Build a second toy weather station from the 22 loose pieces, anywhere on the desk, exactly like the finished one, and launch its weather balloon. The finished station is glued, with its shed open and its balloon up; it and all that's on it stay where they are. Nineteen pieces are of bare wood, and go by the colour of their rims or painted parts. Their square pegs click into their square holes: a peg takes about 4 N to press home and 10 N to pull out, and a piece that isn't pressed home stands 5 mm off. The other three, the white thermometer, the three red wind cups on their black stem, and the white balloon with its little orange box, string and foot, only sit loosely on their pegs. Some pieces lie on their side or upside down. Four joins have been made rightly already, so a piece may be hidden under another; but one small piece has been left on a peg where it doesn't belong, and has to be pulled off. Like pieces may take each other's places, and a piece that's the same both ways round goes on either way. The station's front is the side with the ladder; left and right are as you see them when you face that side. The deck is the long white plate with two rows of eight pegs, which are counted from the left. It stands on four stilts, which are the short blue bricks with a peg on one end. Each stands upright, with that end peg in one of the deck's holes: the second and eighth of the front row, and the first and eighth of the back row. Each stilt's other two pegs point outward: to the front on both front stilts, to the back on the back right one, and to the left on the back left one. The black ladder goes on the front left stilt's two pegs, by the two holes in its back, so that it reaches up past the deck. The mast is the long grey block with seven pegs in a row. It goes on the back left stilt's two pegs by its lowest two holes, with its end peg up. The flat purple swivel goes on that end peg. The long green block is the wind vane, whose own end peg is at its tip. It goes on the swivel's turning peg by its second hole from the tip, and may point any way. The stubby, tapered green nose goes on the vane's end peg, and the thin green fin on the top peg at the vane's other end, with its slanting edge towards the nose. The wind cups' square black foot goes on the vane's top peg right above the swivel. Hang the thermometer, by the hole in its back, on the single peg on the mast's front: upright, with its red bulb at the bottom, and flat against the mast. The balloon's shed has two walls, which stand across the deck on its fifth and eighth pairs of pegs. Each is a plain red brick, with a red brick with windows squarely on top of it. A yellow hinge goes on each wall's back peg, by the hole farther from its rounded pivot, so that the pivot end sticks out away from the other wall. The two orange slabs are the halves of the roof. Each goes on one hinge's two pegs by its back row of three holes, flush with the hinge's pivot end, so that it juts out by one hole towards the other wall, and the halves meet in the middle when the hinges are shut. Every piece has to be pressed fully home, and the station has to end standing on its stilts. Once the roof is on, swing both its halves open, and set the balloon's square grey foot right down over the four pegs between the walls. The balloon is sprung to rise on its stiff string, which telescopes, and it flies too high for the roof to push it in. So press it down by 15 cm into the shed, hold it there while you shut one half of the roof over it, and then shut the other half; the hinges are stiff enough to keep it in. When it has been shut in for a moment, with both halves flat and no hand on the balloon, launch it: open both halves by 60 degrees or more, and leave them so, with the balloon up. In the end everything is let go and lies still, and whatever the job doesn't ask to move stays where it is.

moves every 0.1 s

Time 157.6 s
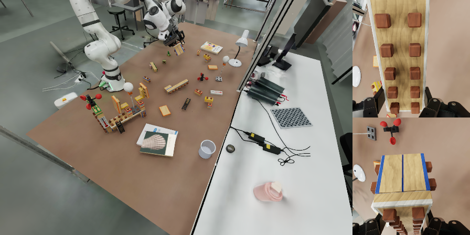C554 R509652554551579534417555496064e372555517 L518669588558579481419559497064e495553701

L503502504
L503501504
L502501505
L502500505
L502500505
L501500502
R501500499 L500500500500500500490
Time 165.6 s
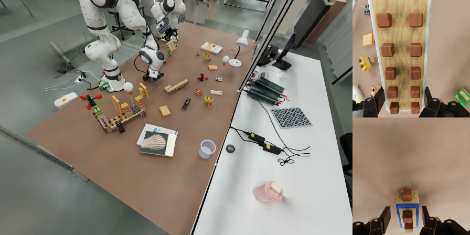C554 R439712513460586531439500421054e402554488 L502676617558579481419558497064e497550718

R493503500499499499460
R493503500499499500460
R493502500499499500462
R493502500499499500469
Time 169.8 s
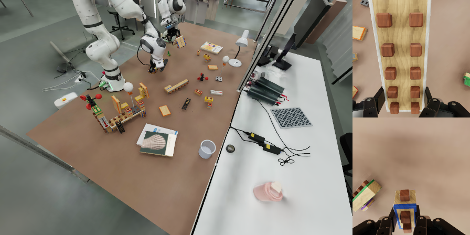C554 R451696523473590534475527407032e386551500 L505673604537589474410527464064e501550719

R548483526509474478490 L506479470484477530490
R548483526509474478490 L505479470486476531490
R548483527508474478490 L505478469487476531490
R548484527507473478490 L506478467488477530490
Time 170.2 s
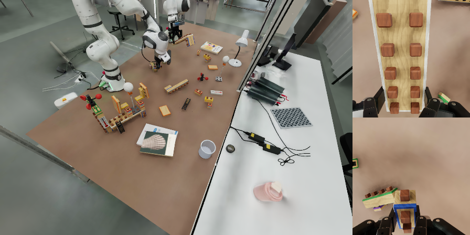C554 R464691531484592536510538408032e385551500 L506668596516593468420494441064e503550719

R549485528507473478490 L506478465489478530490
R549486529506473478490 L506479464490478530490
R550487530506474478490 L506481462492479529490
R551488531505474478490 L508482460493479528490
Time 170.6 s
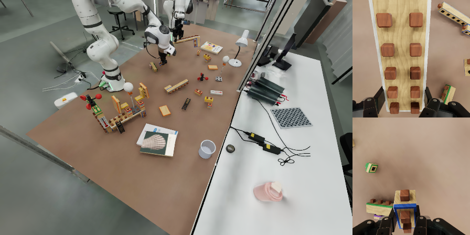C554 R476684538497593537545535418032e385551501 L507663588494592462443466426064e505550717

R551490532505474479490 L509484461495481525490
R552491532504473479490 L510486464496483522490
R553491533503474479490 L509488469497486518490
R553491533503474478490 L509489473498488515490
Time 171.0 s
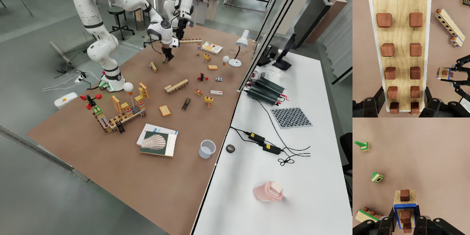C554 R488678546508592539574521436032e389552500 L508659580479588458466453418064e504551712

R553491532502474478490 L508492480498492510490
R553491532501474478490 L508494486498496505490
R552492531500475479490 L508495490497498502490
R552492530499476480490 L507496492497499501490
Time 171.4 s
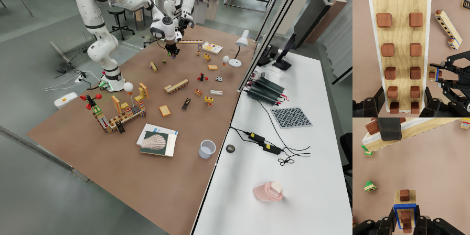C554 R500673555518589542591501459032e394552499 L508658578477587457472452417064e503551710

R547492527499479482490 L507496493497499501490
R543491526499482484490 L508496493497499501490
R533488523499488490490 L508496493497499501490
R524485522500494494490 L508496493497499501490
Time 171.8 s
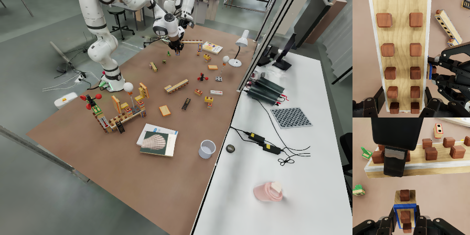C554 R509668562524586544596485477032e399553498 L508658578476587457472452417064e503551710

R518490515501498497490 L508496493497499501490
R514497509 L507496493497499501490
R512502503 L507497494
R511504500 L505499495
